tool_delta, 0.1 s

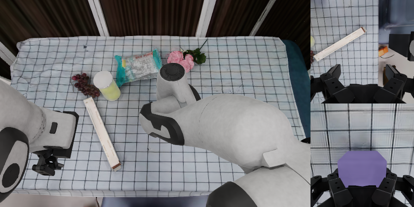R 34 838 320, -1 100 0, 100 1 -1, 65. L -251 559 120, -1 100 0, -6 0 -100, 85. Camera 881, -2 92 40, 100 2 0

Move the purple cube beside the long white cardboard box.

R496503473499499501460
